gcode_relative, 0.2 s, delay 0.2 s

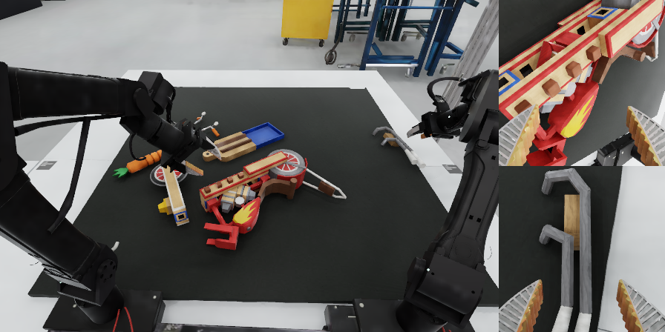R 526 -496 84, 54 27 -80, 18 -96 -20, 49. L 282 125 160, 18 -64 -75, 14 -74 66, 60. Camera -195 -3 566, 75 4 -66, 4 -100 -1

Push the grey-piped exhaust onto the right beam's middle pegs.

T1 G91 G1 X4.2 Y3.0 Z-5.9 A0.3 B0.1 C0.2 S49.4
